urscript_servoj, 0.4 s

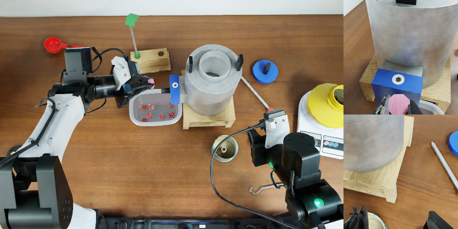R joints 15 36 27 -27 0 0, 249 -178 190, 78 22 -58, 28 -96 0, 34. L joints 1 94 62 -21 64 52, 372 105 212, 28 -89 -35, -95 -30 1, 14. Camera 30 33 898, 35 1 -94, 1 -100 -1
servoj([0.2675, 0.6298, 0.4788, -0.4671, -0.0053, 0.0003]) # right
rq_move(165) # right
servoj([0.0131, 1.6467, 1.0842, -0.3696, 1.1142, 0.9150]) # left
rq_move(217) # left

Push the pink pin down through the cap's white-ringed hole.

rq_move(164) # right
servoj([-0.1040, 1.6876, 1.0838, -0.1591, 1.0323, 0.7153]) # left
rq_move(255) # left
